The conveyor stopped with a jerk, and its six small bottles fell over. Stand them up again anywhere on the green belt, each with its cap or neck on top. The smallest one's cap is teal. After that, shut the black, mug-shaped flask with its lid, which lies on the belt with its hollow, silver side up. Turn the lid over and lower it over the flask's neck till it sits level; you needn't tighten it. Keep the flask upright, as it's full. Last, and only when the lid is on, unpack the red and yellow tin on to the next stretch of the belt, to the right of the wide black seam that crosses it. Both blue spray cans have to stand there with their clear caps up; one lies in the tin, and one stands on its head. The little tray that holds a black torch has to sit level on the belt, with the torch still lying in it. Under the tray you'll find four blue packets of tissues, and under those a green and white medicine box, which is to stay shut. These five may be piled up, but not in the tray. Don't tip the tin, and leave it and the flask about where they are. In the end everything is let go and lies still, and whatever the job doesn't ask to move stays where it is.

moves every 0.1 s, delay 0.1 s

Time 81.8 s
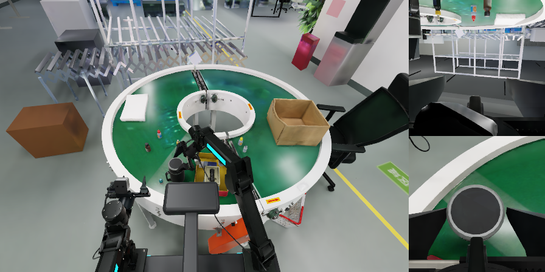C546 R472683373429568479469497595083 L434669350502511599400501502082

R536483499513490492500
R543490494522482486500
R548498488529471480500
R551503486532465476500
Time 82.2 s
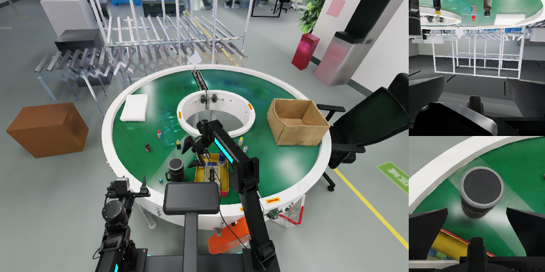C546 R486678374439577483455483588083 L434669350502511599400501502082

R552509486529460474500
R551510487526457474500
R548513486521456474500
R545513487517456474500
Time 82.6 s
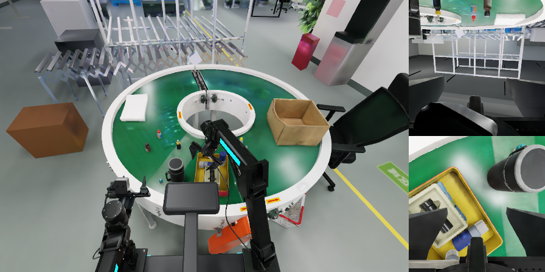C546 R506681370470595491415477547083 L434669350502511599400501502082

R536515491512462478500
R529517494508469482500
R517516499505482490500
R508514502503491495500
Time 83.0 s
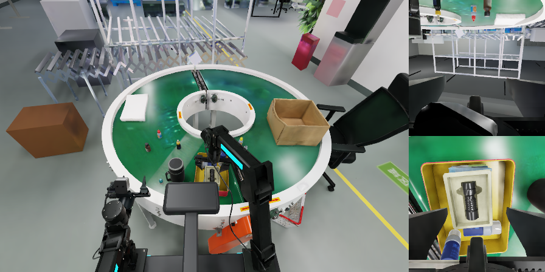C546 R520687368496600496400496504083 L434669350502511599400501502082

R502507503502497498500
R502502502
R502500501
hold
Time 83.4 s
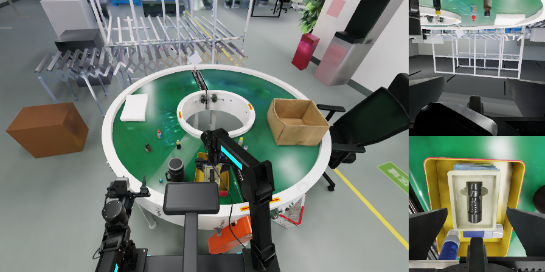C546 R520689368498600497400498499083 L434669350502511599400501502082

hold
hold
hold
hold
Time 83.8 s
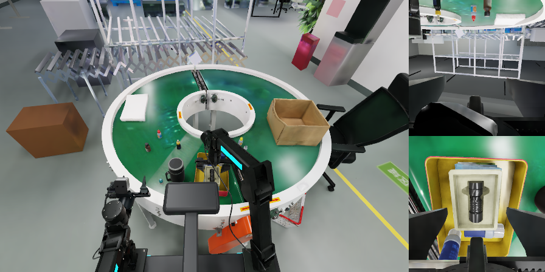C546 R521689368499600497400499499083 L434669350502511599400501502082

hold
R500503500
R500506500
R500513501
R500518501
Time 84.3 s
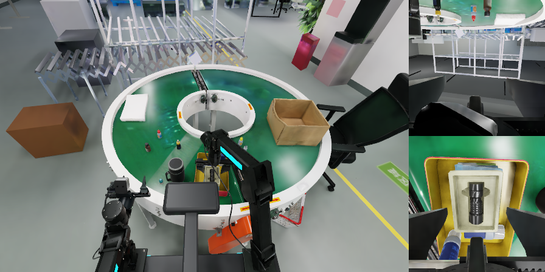C546 R521691368499600497400499499083 L434669350502511599400501502082

R500518501
R500516502
R500512502
R500510502
